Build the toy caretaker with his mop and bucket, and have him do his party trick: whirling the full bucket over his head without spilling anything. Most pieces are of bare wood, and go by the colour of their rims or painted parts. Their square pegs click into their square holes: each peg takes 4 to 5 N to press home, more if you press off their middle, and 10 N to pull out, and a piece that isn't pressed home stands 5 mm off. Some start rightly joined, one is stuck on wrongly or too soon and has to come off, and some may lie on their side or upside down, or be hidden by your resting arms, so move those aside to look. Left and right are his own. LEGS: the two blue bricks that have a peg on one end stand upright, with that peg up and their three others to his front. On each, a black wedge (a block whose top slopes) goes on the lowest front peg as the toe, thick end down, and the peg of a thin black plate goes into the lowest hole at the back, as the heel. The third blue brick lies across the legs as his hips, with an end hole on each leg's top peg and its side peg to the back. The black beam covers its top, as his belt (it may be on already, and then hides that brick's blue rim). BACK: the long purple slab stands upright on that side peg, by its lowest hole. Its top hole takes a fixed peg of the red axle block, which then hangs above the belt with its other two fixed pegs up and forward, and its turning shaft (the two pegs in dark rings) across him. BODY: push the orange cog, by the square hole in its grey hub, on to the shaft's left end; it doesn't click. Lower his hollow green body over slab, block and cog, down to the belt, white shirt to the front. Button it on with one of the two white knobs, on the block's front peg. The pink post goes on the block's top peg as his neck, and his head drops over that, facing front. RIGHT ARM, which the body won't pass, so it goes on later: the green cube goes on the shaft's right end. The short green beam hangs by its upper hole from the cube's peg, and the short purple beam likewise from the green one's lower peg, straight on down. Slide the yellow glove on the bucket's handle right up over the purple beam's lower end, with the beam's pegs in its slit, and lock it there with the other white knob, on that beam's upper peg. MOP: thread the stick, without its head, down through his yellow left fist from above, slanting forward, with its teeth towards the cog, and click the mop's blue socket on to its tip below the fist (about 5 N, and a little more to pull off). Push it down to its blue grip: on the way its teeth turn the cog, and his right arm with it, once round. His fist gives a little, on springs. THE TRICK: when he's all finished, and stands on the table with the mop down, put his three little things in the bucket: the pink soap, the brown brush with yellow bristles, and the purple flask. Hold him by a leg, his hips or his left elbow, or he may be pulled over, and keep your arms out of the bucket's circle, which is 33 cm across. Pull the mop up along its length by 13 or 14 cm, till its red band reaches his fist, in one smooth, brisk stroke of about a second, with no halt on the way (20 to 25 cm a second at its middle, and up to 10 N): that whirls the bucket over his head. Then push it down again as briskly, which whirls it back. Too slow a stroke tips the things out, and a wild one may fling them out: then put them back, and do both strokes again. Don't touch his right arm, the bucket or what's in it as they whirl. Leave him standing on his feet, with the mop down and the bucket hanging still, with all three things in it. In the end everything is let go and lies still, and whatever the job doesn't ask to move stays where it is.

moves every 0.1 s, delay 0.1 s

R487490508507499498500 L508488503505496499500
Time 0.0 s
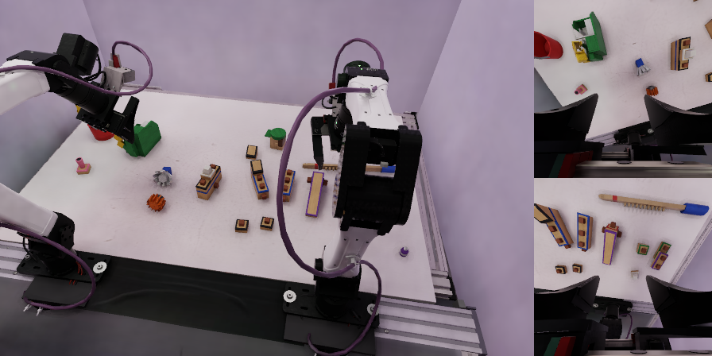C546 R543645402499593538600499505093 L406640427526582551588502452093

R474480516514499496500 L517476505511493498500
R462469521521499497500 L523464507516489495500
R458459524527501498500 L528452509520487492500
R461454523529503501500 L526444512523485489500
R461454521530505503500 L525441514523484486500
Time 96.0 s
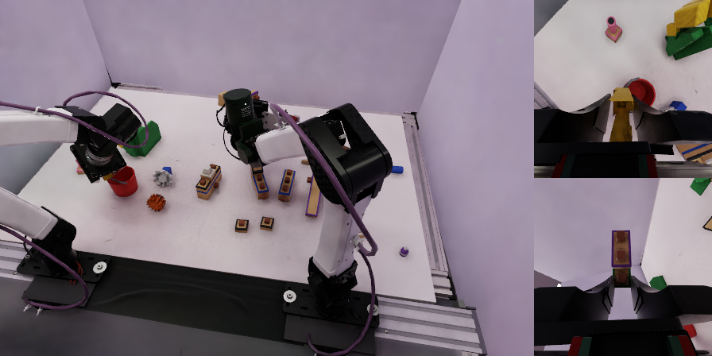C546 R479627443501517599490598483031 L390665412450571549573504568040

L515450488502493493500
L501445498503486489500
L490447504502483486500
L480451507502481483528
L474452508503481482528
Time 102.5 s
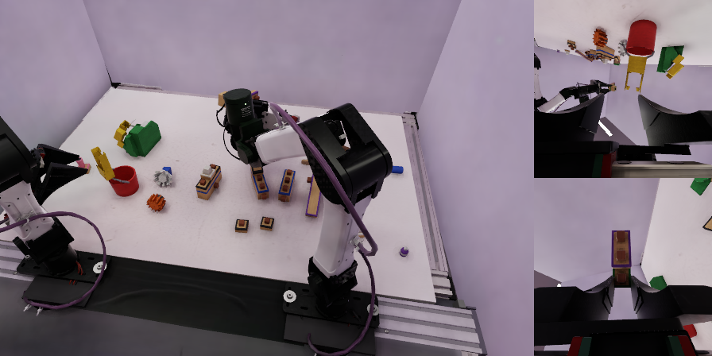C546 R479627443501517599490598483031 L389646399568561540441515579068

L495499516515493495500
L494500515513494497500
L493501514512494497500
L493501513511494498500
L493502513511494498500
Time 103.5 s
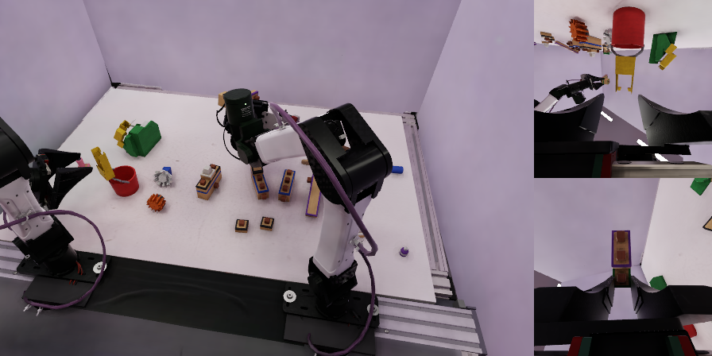C546 R479627443501517599490598483031 L389649404568551553436506576068

L496494506504497498500
L496495505504497498500
L496494505504497498500
L497495505504497498500
L497494505504497498500
L497494505504497498500
L497494505504497498500
L497494505504497498500
L497494505504497498500
L498495504503498498500
L498497503
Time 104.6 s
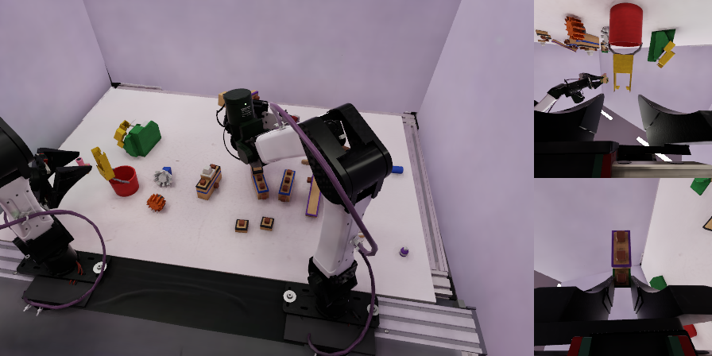C546 R479627443501517599490598483031 L388648405567548556434504575068

L499498502
hold
hold
L498502501500500501500
L497505502500500503500
L496506503500501505500
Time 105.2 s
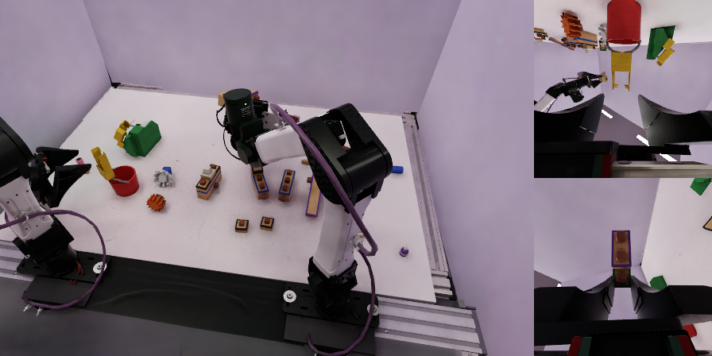C546 R479627443501517599490598483031 L388648405567548557434504575068

L497506502500501504500
L498505501499501503500
L499504500
L500504499
L501503499
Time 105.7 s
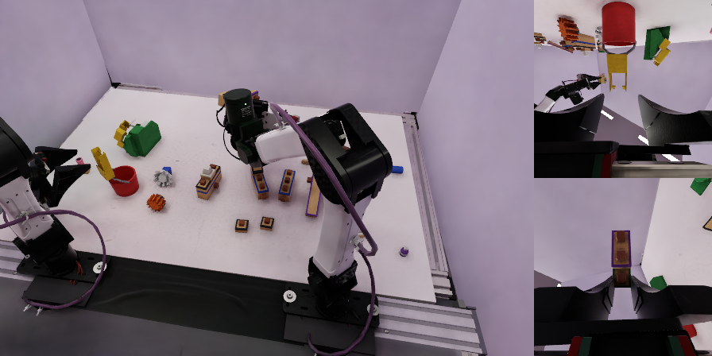C546 R479627443501517599490598483031 L386649406565548558433501574068

L501503499
L501503499
L501503499
L501503499
L501503499
L501503499
L500503499
L500503499
L500502499
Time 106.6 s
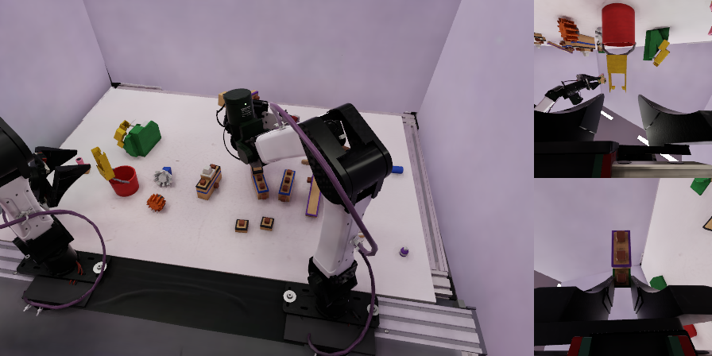C546 R479627443501517599490598483031 L386649406565549558433502574068

L500502499
L500502499
L500502499
L500502499
hold
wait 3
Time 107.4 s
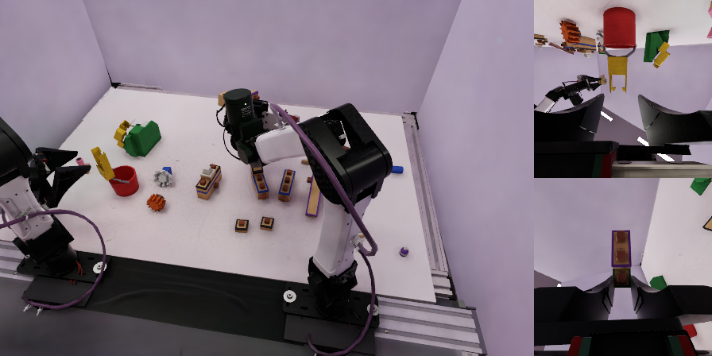C546 R479627443501517599490598483031 L386650406565550557433502574068

hold
hold
L509503504500498501500
L516507507499496501500
L522510509499495502500
L516508509499493500500
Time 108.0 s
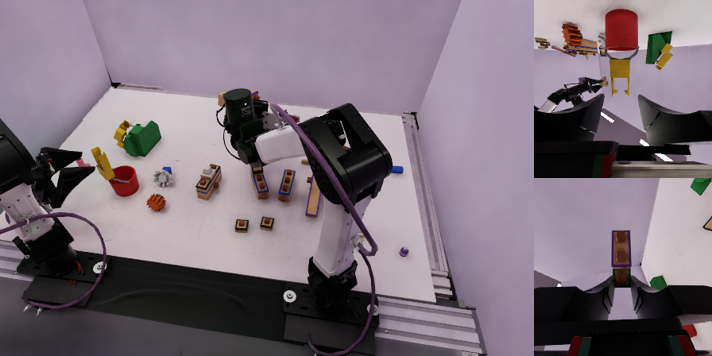C546 R479627443501517599490598483031 L391652406564553556434500576068

L507507513499493498500
L502507514499493497500
L502507513499495497500
L503507511499496497500
L502505511500497499500
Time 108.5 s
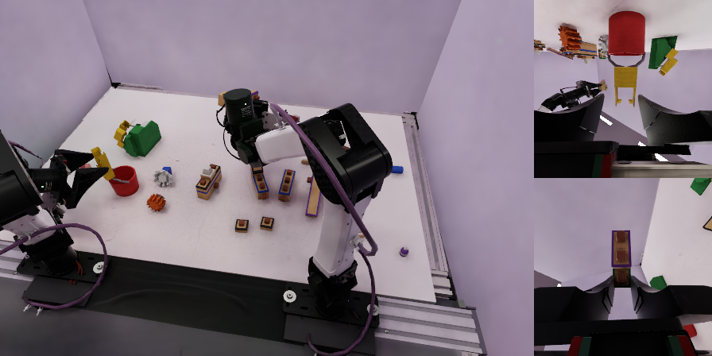C546 R479627443501517599490598483031 L395654409563553557432503573068

L503506510501497499500
L503506509
L502505508501497500500
L500503506
L498501505
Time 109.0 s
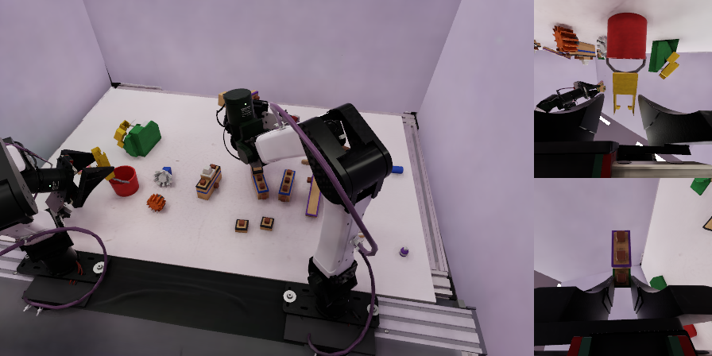C546 R479627443501517599490598483031 L397656411563553557431504572068

L498502503
L499502501
L500502501
L500502500
L500502500
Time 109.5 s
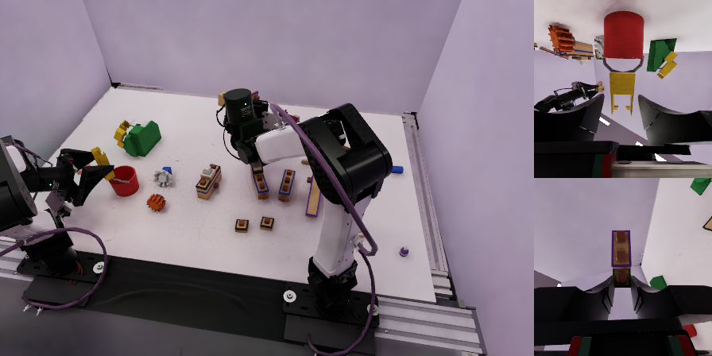C546 R479627443501517599490598483031 L396656412562553558430504571068

L500502500
L500502500
hold
L500502500
L500502500
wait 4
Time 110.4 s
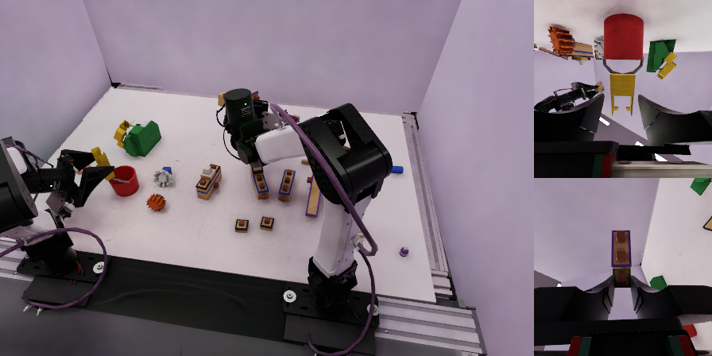C546 R479627443501517599490598483031 L396656412561552559430503571068

hold
hold
hold
L501500500500500500460
L501500500500500500460
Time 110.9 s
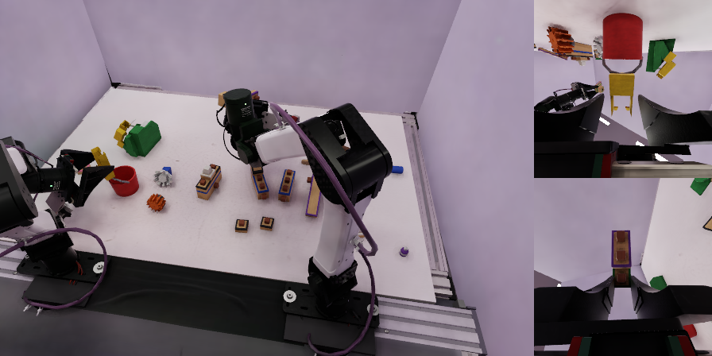C546 R479627443501517599490598483031 L396656412561552559429503571059

L501500500500500500468
L500500500500501500489
L500500500500501500489
L500500500500501500489
R489503497502492501490 L500487501
R478507494503484502490 L499475502
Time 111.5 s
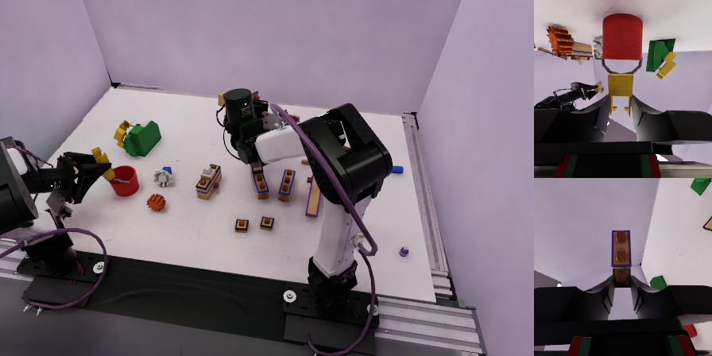C546 R479627443501517599490598483031 L396656412561552559429503571039

R470509489504478503490 L501462505502503503490
R467513486505475502490 L503450509504505507490
R474513488504479501490 L504458507503505506490
R474512486505478501490 L508469511504507510490
R473510482506477501490 L510479515505509512490
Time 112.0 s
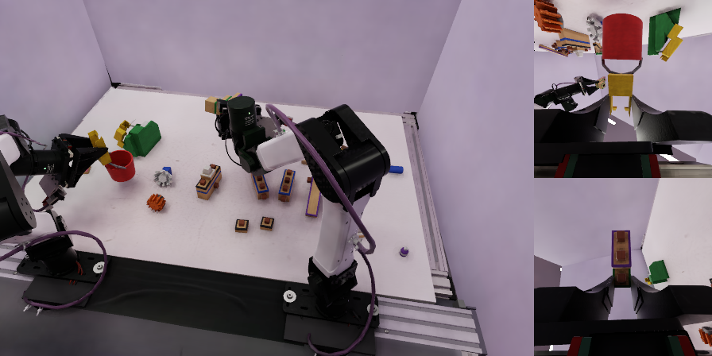C546 R470629439477512597489598485031 L397643415561553559433494574039

R472509476508474501490 L515478523508511516490
R470509472509472500490 L514471531514512518490
R472508468511471500490 L514467537517510519490
R474504465512472500490 L515465540520509518490
R481502472510478500490 L509471532517505514490
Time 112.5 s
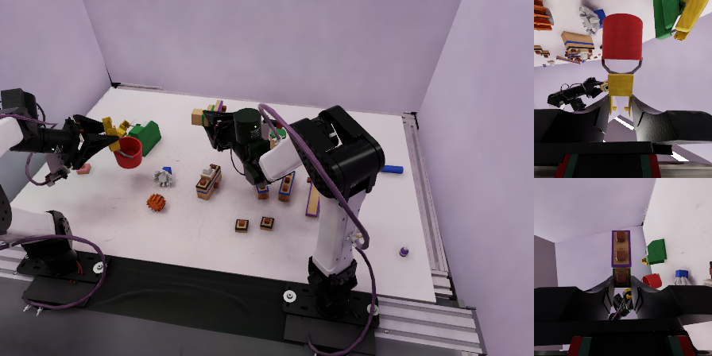C546 R460632430450505587491599489031 L406637422562559553450477584039

R484501469511478500490 L511471533519505513490
R485501466512477500490 L512471535521506513490
R489504473509482500490 L518472541524508514490
R493505481506488500490 L520472544527509514490
R496501490505493500490 L518476545530509515490
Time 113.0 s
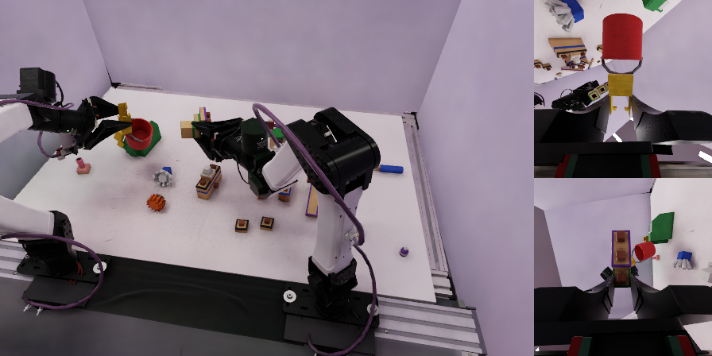C546 R456632421433498575491599495031 L412633430560558555462460584039

R499501494504496500490 L518478545532510515490
R500504496502497499490 L520478546534510515490
R501506497 L522478546535510514490
R501507498 L525477544536510514490
R502507498 L526476544537510513490
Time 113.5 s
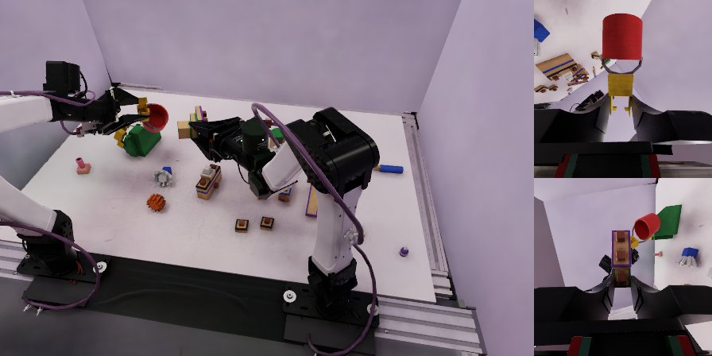C546 R455630420431495572490599497031 L421635444561552560482436574039

R502507499 L528475542538509513490
R502507499 L530474542539509512490
R502507499 L532475539539509511490
R502507499 L534474538540508511490
R502507499 L537475533540507509490
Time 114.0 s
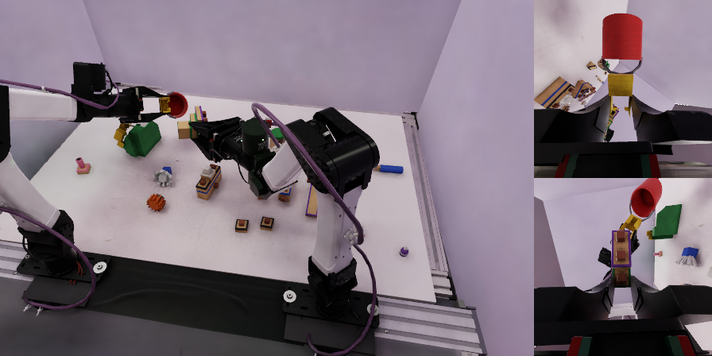C546 R455630420430495572490599497031 L433638454564542564500416554039

R501507499 L540474529541507508490
R501506499 L540474522540506505490
R500503498 L535474517538505503490
L529473513534503501490
L518474511528501500490
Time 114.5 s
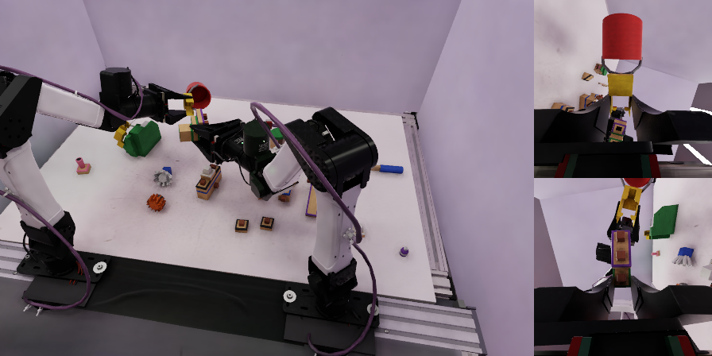C546 R455632419430496571491600497031 L448638458569526567511404526039

L511478504521499500490
L506483499516498500490
L505487495513498500490
L505487494511498500490
L504482496512498500490
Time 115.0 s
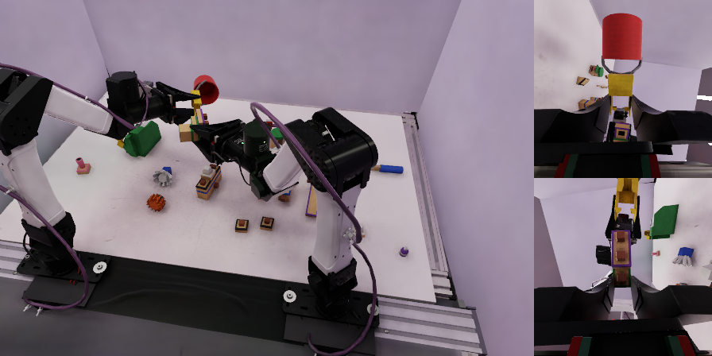C546 R455632419430496571491600497031 L452638456570520568512402516039

L503479497512498499490
L503476496513498499490
L503476495513499499490
L502476497512499499490
L500476500512499499490
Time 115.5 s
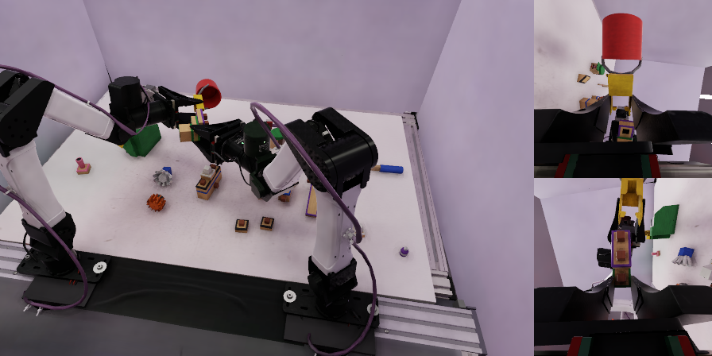C546 R455632419430496571491600497031 L454639453570519568512402515039

L499477503511498499490
L499477503511498499490
L499478503511498499490
L499478503510498499490
L499478502510498499490
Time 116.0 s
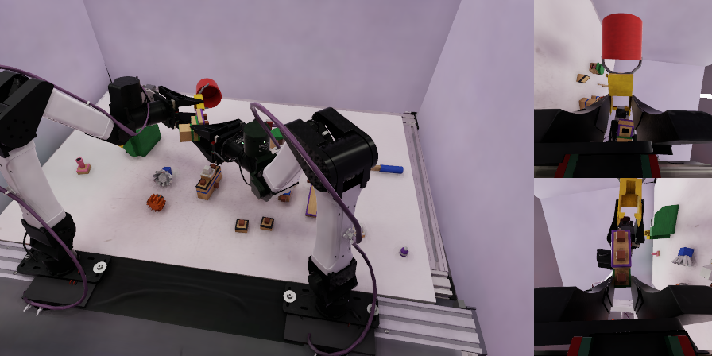C546 R455632419430496571491600497031 L454638453570518569512402514039

L499478502510499499490
L499478502510499499490
L499479502510499499490
L499479502510499499490
L499479502510499499490
L499479502510499499490
L499479502510498499490
L499479503510498499490
L499480502509499499490
L500483502508499499490
L500485502507499500490
L500485502507499499490
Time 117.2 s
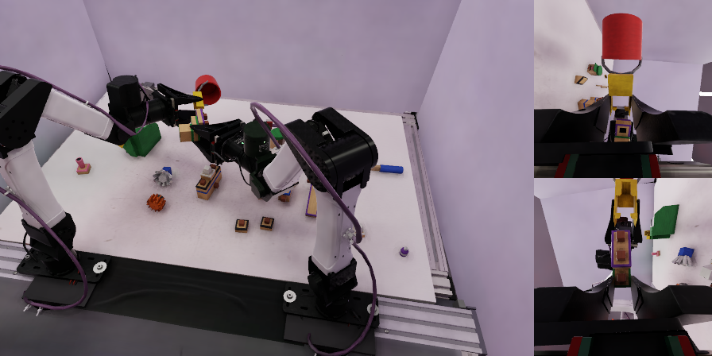C546 R455632419430496571491600497031 L454636454570516570512401511039

L500486502507499499490
L500485502507499499490
L500486502506499499490
L500487502506499500490
L500487501506499500490
L500487501506499500490
L500487502506499499490
L500487501506499499490
L500487501506499499490
L500487501506499499490
L500487501506499500490
L500487502506499500490
L500488501505499500490
L500489501505499499490
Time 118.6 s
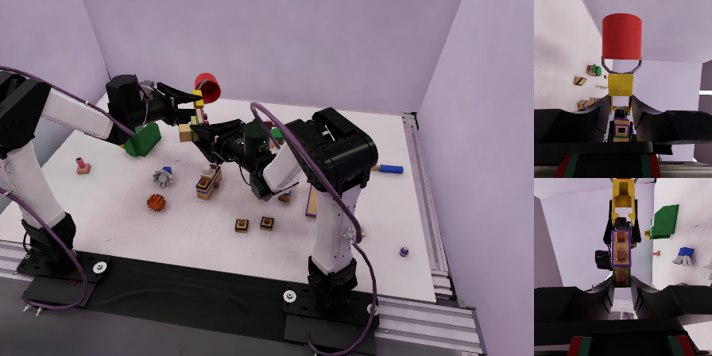C546 R455632419430496571491600498031 L454635454570515570512401509039

L500490502504499499490
L500490501504500499490
L500491501504500500490
L500491501504500500490
L500491501504499500490
L500491502504499499490
L500491501504500499490
L500491501504500499490
L500492501503500500490
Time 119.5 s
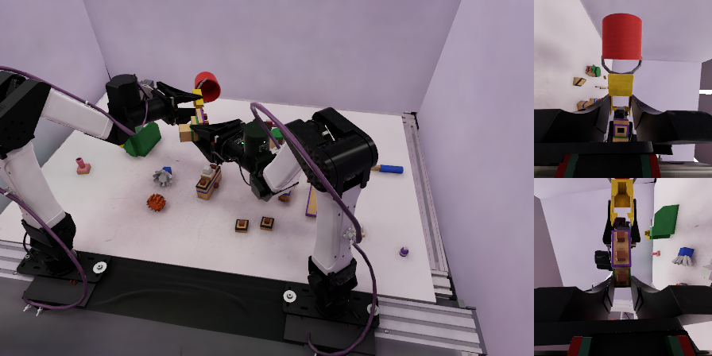C546 R455632419430496571491600497031 L454635454570514570511401508039

L500493501503499500490
L500492502503499500490
L501493499503500499490
L503493496502501499490
L503493495
L504493493502502498490
L503493492502502498490
L503494493501502498490
L503492495
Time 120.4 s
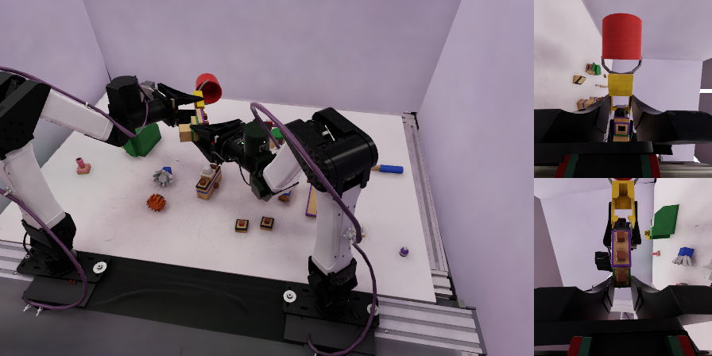C546 R455632419430496571491600498031 L455636452571514569512401509039

L502490497502501498490
L502490498502501498490
L501491498
L501492499
L501492499
L501492499
L501492499
L501492499
L501492499
L501493499
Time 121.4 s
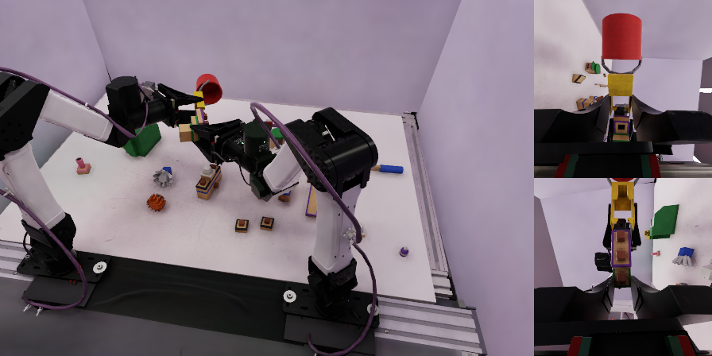C546 R455632419430496571491600498031 L455635451571514569511401508039

L501495499
L501497500
L501498500
hold
hold
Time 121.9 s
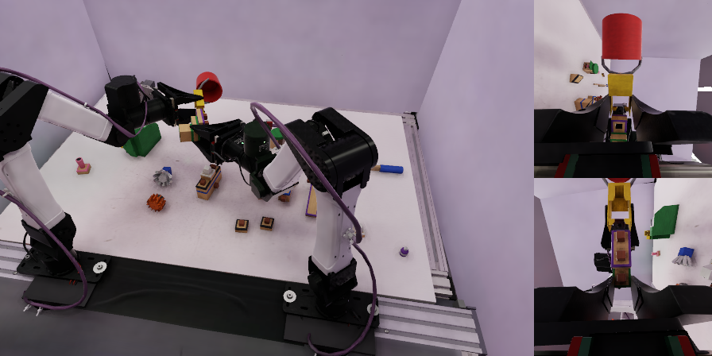C546 R455632419430496571491600498031 L455633451571512569510401507039

L501499498501499500490
L500500497501498501490
R501500501 L501501493501499501490
R501500502500501500490 L502503492500500501490
R501500502 L502504494
R502500503 L504504492
R502500504 L505504489
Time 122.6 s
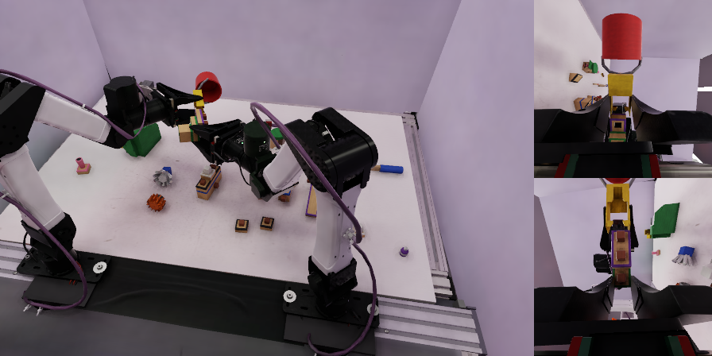C546 R455632419429495570491600497031 L455633450571512570510401507039

R502500504 L505503489
R502500504500503500490 L504502490500502501490
R503501505 L503501492
R503501505 L502501493
R503501505 L502501494
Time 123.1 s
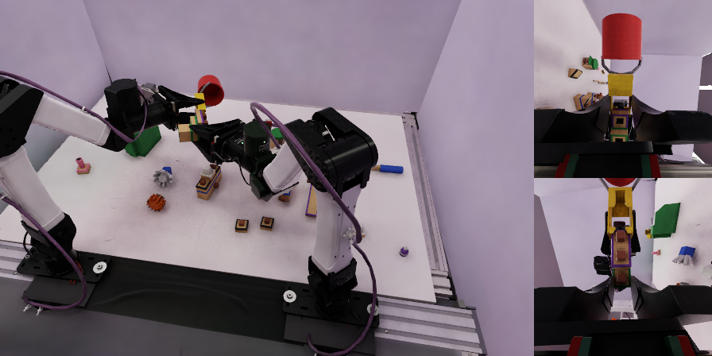C546 R455632419429495570491600498031 L457633446572512568511401507039

R503502505 L500502498
R503502505
R503502505 L500502500
R503502505 L500502500
R503502505 L500502500
R503502505 L500502500
R503502505 L500502500
R502502504 L500502500
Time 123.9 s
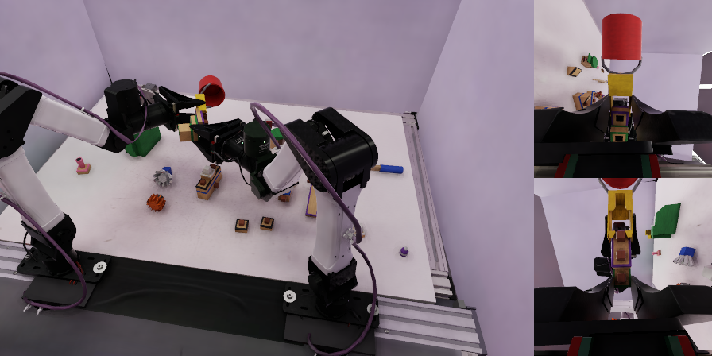C546 R455632419430495571491600498031 L457633445573512567511401507039

R502502503 L499502501
R501502502 L498502501
R500502501 L499502501
R500502501 L499502500
R500502501 L499502501
R500502501 L499502501
R500502501 L499502501
R500502501 L499502501
R500502501 L499502501
L499502500
L499502500
L499502500
L499502500
L499502500
L499502501
hold
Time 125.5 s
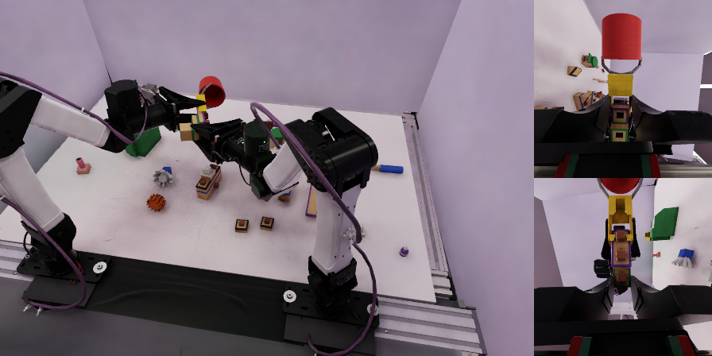C546 R456632420431495572491600498031 L457634445573513568511401507039

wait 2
L500500496
R499500500 L500500491
R499500499 L500500486
L502499484500499500490
L502499489
R499499499500499500490 L502499489
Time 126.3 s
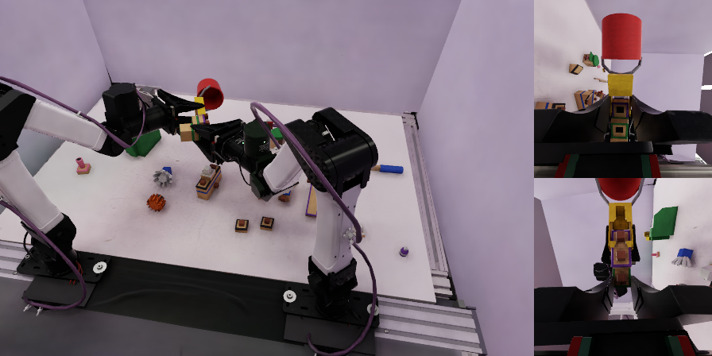C546 R455632420430496572491600498031 L457634441571513569512401506039

L502499491
L502499489
L503499488500500499490
R500499500 L503498488
R500499500 L503498488
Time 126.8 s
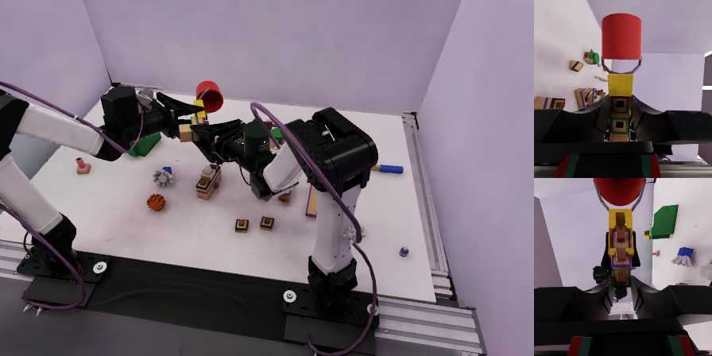C546 R455633419430496571492600497031 L457634438570513570513401506039

L502498491
L502497494
L502497495
L503497496
L503497496
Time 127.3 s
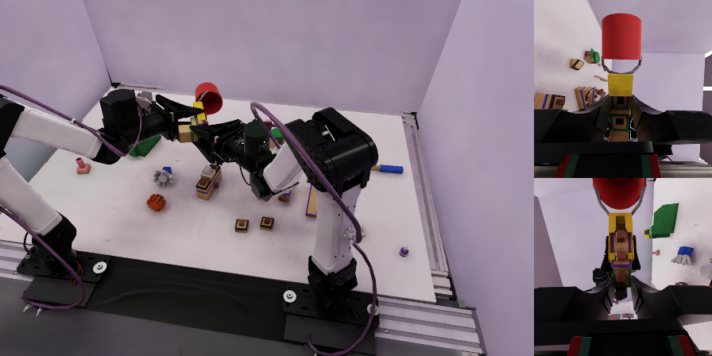C546 R455633419429496570492600497031 L457634436569513571513401506039

L503497496
L503498496
L503497496
L502497496
L502497496
L502497496
L503498492500503499490
R501499502 L504498488500503500490
R502499502 L505498485500504500490
R502499503 L505498487500504500490
R503499504 L507498485500506500490
R504500505500503500490 L509499483500507500490
R505500506500503500490 L510500480500508500490
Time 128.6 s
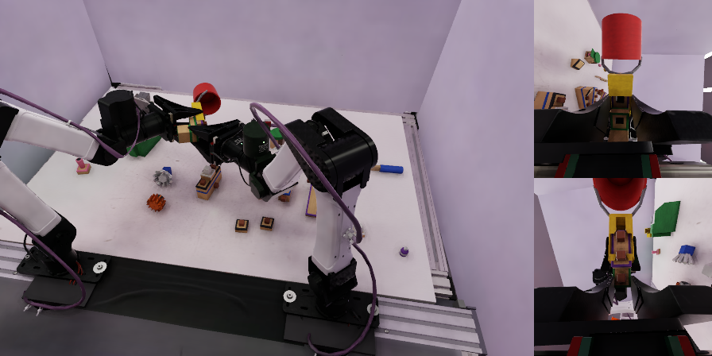C546 R454632418428495570491600498031 L456634435568514572513401506039

R505500507500504500490 L511500478500509500490
R506501507500504500490 L512500479500509500490
R506501508500505500490 L513500480500510500490
R507501509500505500490 L513501480500510500490
R507501509499505500490 L514501480500510500490
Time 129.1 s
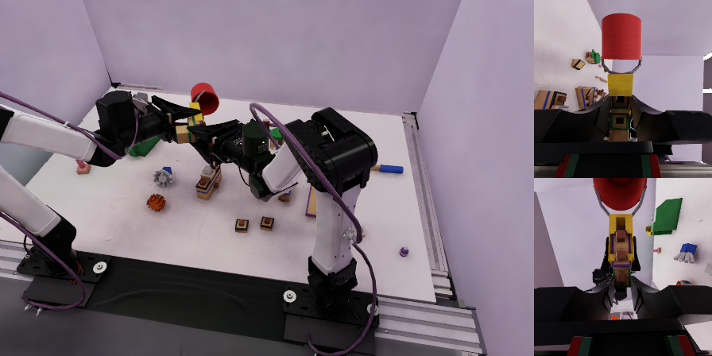C546 R454632417427495569491600498031 L455633435567514573513401506039

R507501509499505500490 L514501480500510500490
R507501509499505500490 L514501481500510500490
R507501509499505500490 L514501481499511500490
R507501509499505500490 L514501481499511500490
R507501508499505500490 L513501486500510500490
R506501508499504500490 L512501492500510500490
R506501507499504500490 L511500498500509500490
R505501506499503500490 L510500503500509500490
R506505507498504499490 L509497503501508499490
R507507507498504499490 L508492501502508498490
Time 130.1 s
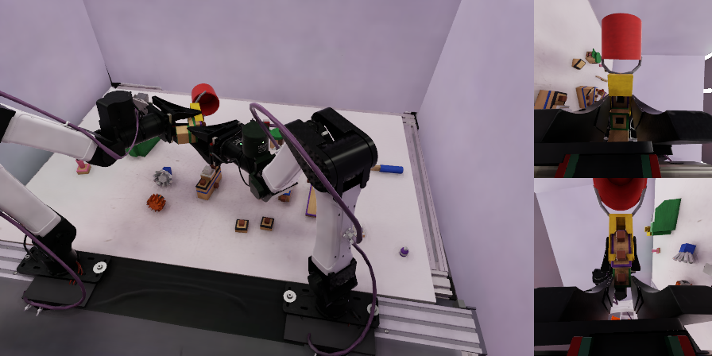C546 R454632418428496569492600497031 L456634435567514572513401507039

R506510507497504498490 L508489498504507497490
R507513507496504498490 L507486498504507497490
R508515508495504497490 L507484498505507497490
R508517509494505497490 L507483497505507496490
R508514509495505497490 L508485495505508497490
R508511509497505498490 L509488494504509497490
R508508509497505499490 L509490492503509498490
R508505509498504499490 L510492490502510498490
R509509510497505498490 L510490490502510497490
R510513511496506498490 L511487489502511497490
R508511509496505498490 L511488489502511497490
R506509507497503498490 L512489488502510497490
R504508505497502499490 L512490488502510497490
R502506503498501499490 L512491488502509497490
R503501503500501500490 L511496488501509499490
R503495504502502501490 L511501488500509500490
R504490505503502502490 L510505487499510501490
R505485505505503503490 L509510487499510502490
R507486507505504503490 L509509488499510502490
R509488509504505503490 L508507489499510502490
R510490511503506502490 L507506490499510501490
R512491513503508502490 L507506490499511501490
R511497513501507501490 L507501490500511500490
R511502512499507500490 L509496489501511499490
R510507511498506499490 L510492489501511498490
R510511511496506498490 L511488489502511497490
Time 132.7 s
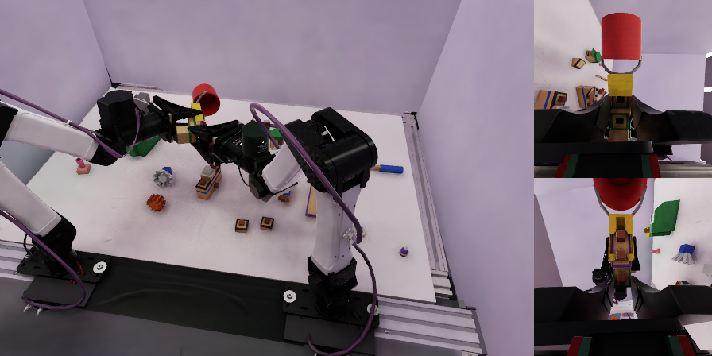C546 R454633418428496570492600497031 L456634435568514572513401507039

R510513511496506498490 L511487490502511496490
R509510510497506498490 L511489488502510497490
R509507510498505499490 L511492486501510498490
R508505510498505499490 L511493485501510498490
R508503509499505500490 L510495485501510499490
R507500509500504500490 L511498483500509499490
R507499508501504501490 L511499482500509499490
R507499508501504501490 L511498482500509499490
R507499508501504500490 L511499482500510499490
R507499508500504500490 L511499483500510499490
R507500508500504500490 L511500483500510500490
R507500508500504500490 L511500483500510500490
R507500509500504500490 L511501483500510500490
R507500509500504500490 L511500483500510500490
R507500508500504500490 L511500483500510500490
R506500507500504500490 L510500488500509500490
R506500506500503500490 L509500492500508500490
R505500505 L508499497500508500490
R504501504500502500490 L507498501501507501490
R507503507499504500490 L505497501501507500490
R510506510498506499490 L504495499502507500490
R512507512498507499490 L504494499502507500490
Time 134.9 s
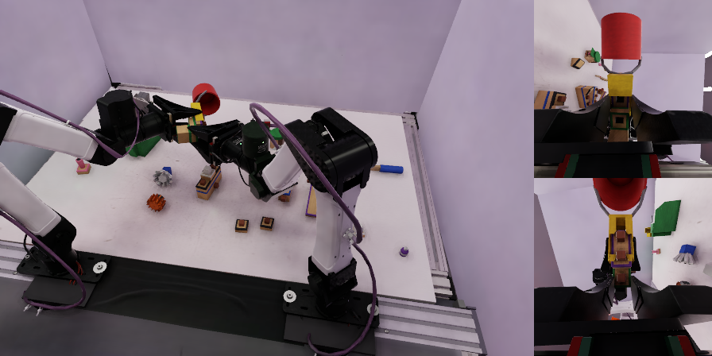C546 R454632418428495570491600498031 L456634435569514571513401506039

R514509514497508499490 L504494499502506500490
R512506512498507499490 L506496494501508500490
R509503510499505500490 L509498490500509500490
R511504513499507499490 L509497489500511500490
R514506515498509499490 L510497488500512500490
R512508513497507499490 L510494488500512499490
R510511511496506498490 L512492487501512498490
R508513509496505498490 L513490487501511498490
R506516508495504497490 L513487486502511497490
R506510507497503498490 L512491487501510498490
R505505506498503499490 L512496487500510499490
R504500505500502500490 L512500486500510500490
R503495504502502501490 L512504486499510501490
R505492506503503502490 L511506486499510502490
R507490508503504502490 L510508487498510503490
R509487510504505503490 L509511487498511503490
R511485511505506503490 L508513488498511504490
R512490512503507502490 L508509488498511503490
R512496513501507501490 L508504489499511502490
R513500514500508500490 L508501489499511501490
R513503515499508500490 L508499489500511500490
R514506515498508499490 L509497489500512500490
R512504514499508499490 L511498486500512500490
R511502512499507500490 L512499483500512500490
R510501511500506500490 L513500481500511500490
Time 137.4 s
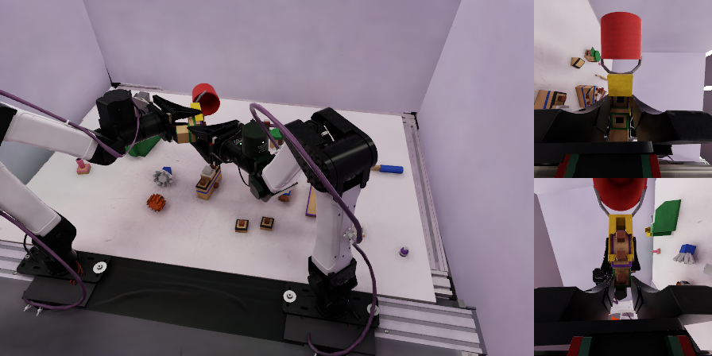C546 R454632418428495569491600498031 L456634435569514571514401506039

R509500510500505500490 L511500480500510501490
R509500510500505500490 L511500480500510501490
R509500510500505500490 L511500481500510501490
R509501510500505500490 L511501481499511500490
R509501510499505500490 L512502481499511500490
R509501510499505500490 L512502481499511500490
R509501510499505500490 L512502481499511500490
R509501510499505500490 L512502481499511500490
R509501510499505500490 L512502481499511500490
R508501509499504500490 L511501487499510500490
R507501507500504500490 L510501492500509500490
R506501506500503500490 L509500497500508500490
R505502504500502500490 L509500502500508500490
R506504506499503499490 L508498501501508499490
R507507507498504499490 L507495500502508499490
